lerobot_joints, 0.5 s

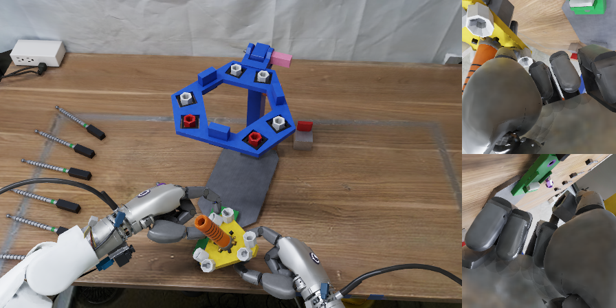R joints -94 -36 -19 -122 -26 11 -16, 335 2 112, 21 87 -44, -98 17 -12, 35, tips -32 -144 235, -30 -192 238, -7 -141 131, 15 -145 126, 32 -144 124. L joints 80 37 3 -114 13 -25 -19, 379 55 165, -2 -83 -56, 98 -12 13, 18, tips -46 147 235, -46 174 236, -18 134 146, 1 139 144, 16 150 121. Camera 2 10 853, 61 3 -79, 5 -100 1
{"right_j1.pos": -93.5, "right_j2.pos": -36.2, "right_j3.pos": -18.8, "right_j4.pos": -122.1, "right_j5.pos": -25.9, "right_j6.pos": 11.4, "right_j7.pos": -16.0, "right_grip.pos": 37, "right_thumb_x.pos": -31.6, "right_thumb_y.pos": -144.4, "right_thumb_z.pos": 235.1, "right_index_x.pos": -29.6, "right_index_y.pos": -191.5, "right_index_z.pos": 237.6, "right_middle_x.pos": -6.7, "right_middle_y.pos": -140.7, "right_middle_z.pos": 131.4, "right_ring_x.pos": 15.2, "right_ring_y.pos": -145.2, "right_ring_z.pos": 126.3, "right_little_x.pos": 31.7, "right_little_y.pos": -144.2, "right_little_z.pos": 124.3, "left_j1.pos": 79.7, "left_j2.pos": 36.8, "left_j3.pos": 3.2, "left_j4.pos": -114.3, "left_j5.pos": 12.8, "left_j6.pos": -25.4, "left_j7.pos": -18.7, "left_grip.pos": 19, "left_thumb_x.pos": -46.2, "left_thumb_y.pos": 147.1, "left_thumb_z.pos": 235.5, "left_index_x.pos": -46.0, "left_index_y.pos": 174.4, "left_index_z.pos": 236.3, "left_middle_x.pos": -17.5, "left_middle_y.pos": 134.4, "left_middle_z.pos": 146.0, "left_ring_x.pos": 1.3, "left_ring_y.pos": 138.5, "left_ring_z.pos": 143.5, "left_little_x.pos": 16.1, "left_little_y.pos": 149.6, "left_little_z.pos": 121.4}

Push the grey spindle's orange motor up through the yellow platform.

{"right_j1.pos": -91.2, "right_j2.pos": -39.1, "right_j3.pos": -17.0, "right_j4.pos": -121.7, "right_j5.pos": -20.3, "right_j6.pos": 13.2, "right_j7.pos": -9.4, "right_grip.pos": 0, "right_thumb_x.pos": -31.9, "right_thumb_y.pos": -143.8, "right_thumb_z.pos": 235.3, "right_index_x.pos": -29.4, "right_index_y.pos": -191.1, "right_index_z.pos": 237.5, "right_middle_x.pos": -6.7, "right_middle_y.pos": -140.7, "right_middle_z.pos": 131.4, "right_ring_x.pos": 15.2, "right_ring_y.pos": -145.2, "right_ring_z.pos": 126.3, "right_little_x.pos": 31.7, "right_little_y.pos": -144.1, "right_little_z.pos": 124.4, "left_j1.pos": 74.1, "left_j2.pos": 38.1, "left_j3.pos": 5.7, "left_j4.pos": -108.8, "left_j5.pos": 11.6, "left_j6.pos": -31.7, "left_j7.pos": -20.9, "left_grip.pos": 0, "left_thumb_x.pos": -46.2, "left_thumb_y.pos": 147.0, "left_thumb_z.pos": 235.6, "left_index_x.pos": -46.0, "left_index_y.pos": 174.2, "left_index_z.pos": 236.3, "left_middle_x.pos": -17.5, "left_middle_y.pos": 134.4, "left_middle_z.pos": 146.0, "left_ring_x.pos": 1.3, "left_ring_y.pos": 138.5, "left_ring_z.pos": 143.5, "left_little_x.pos": 16.1, "left_little_y.pos": 149.6, "left_little_z.pos": 121.4}
